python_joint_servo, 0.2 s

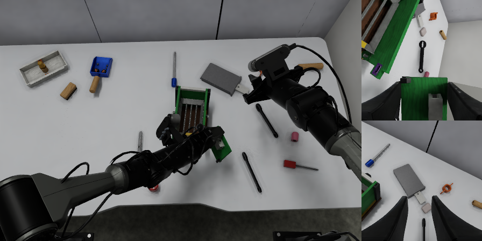R joints 17 83 -58 -11 20 -7, 402 -191 229, 74 23 -64, 43 -88 19, 29. L joints -54 101 -49 -5 -16 -78, 267 -74 145, 52 -71 -48, 23 -43 87, 61. Camera 9 2 853, 40 0 -92, -1 -100 -1
right.servo_j([0.288, 1.455, -1.013, -0.188, 0.341, -0.119])
right.gripper.move(0.029)
left.servo_j([-0.940, 1.757, -0.855, -0.094, -0.271, -1.354])
left.gripper.move(0.061)

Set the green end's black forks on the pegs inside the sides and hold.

right.servo_j([0.349, 1.502, -1.092, -0.023, 0.480, -0.238])
right.gripper.move(0.028)
left.servo_j([-0.927, 1.742, -0.796, -0.227, -0.420, -1.278])
left.gripper.move(0.019)
